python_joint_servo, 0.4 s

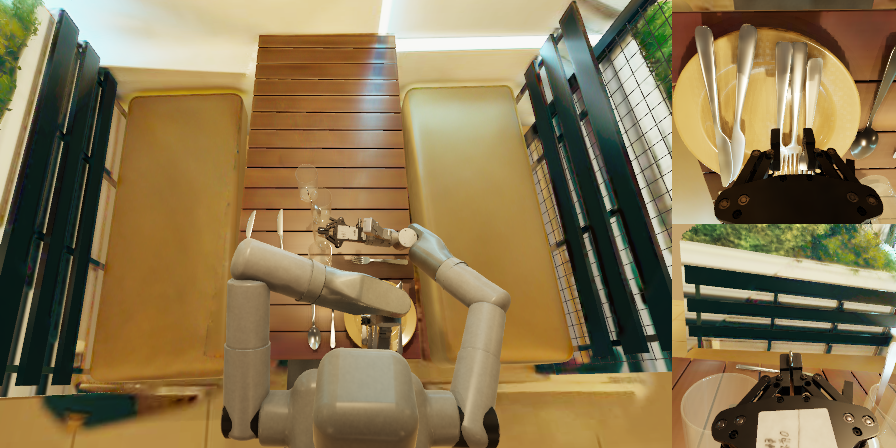R joints 72 21 -111 -57 90 -45 48, 480 101 189, 1 99 15, 98 -4 17, 2. L joints -112 -1 111 -109 -22 11 -64, 228 -67 109, -2 0 -100, -4 100 0, 20. Camera 68 54 1231, 39 0 -92, 4 -100 1
right.servo_j([1.263, 0.366, -1.938, -1.001, 1.575, -0.786, 0.844])
right.gripper.move(0.002)
left.servo_j([-1.958, -0.012, 1.932, -1.904, -0.384, 0.188, -1.121])
left.gripper.move(0.020)

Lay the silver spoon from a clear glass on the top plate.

right.servo_j([1.307, 0.394, -1.943, -1.066, 1.566, -0.768, 0.811])
right.gripper.move(0.000)
